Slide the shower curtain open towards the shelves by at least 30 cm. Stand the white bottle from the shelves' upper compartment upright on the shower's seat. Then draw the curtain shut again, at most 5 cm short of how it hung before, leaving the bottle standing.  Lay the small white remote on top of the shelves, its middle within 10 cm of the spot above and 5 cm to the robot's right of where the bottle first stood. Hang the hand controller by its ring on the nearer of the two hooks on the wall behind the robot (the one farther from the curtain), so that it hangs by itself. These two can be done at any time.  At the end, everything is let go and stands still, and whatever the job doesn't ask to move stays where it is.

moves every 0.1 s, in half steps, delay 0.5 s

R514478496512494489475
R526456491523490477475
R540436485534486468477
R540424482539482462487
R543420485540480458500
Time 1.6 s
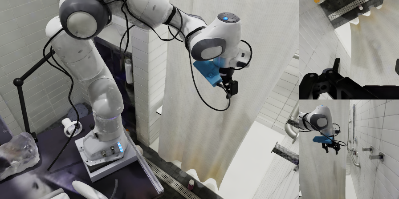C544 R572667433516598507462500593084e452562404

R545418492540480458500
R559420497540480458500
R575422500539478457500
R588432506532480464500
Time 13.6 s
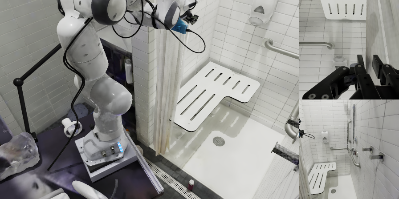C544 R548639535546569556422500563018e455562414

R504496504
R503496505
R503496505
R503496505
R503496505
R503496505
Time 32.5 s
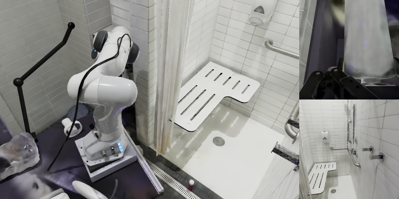C544 R450763611549568555425500566074e457647492

R539464414507512495490e506412487
R546468404507514495490
R539466420507512495490
R538466419507512495490
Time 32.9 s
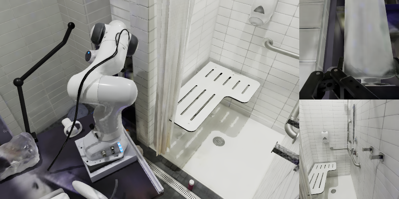C544 R445763600551569552428501570074e456638492

R541468416505512497490
R547470408505514497490
R541468424505510497490
R545468422505510497490
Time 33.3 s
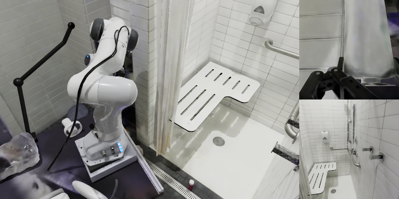C544 R449765588554569548432502573074e456632491

R549470421505510497490
R553472413505512497490
R544468430505510497490
R547470429505508497490
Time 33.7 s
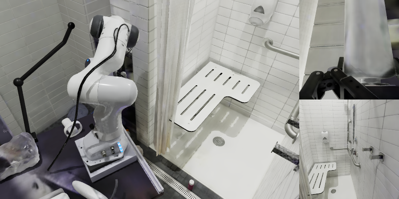C544 R453767577557569544437503577074e457628491

R550470429505508497490
R557472422504510496490e541454481
R546470437505508497490e543460482
R549472436504508498490
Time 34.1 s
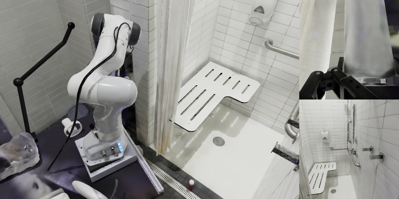C544 R459769566560570540442504581074e459624490

R549472436504508498490
R556474432504508498490
R544470445505504497490
R548472444505504497490e548466479
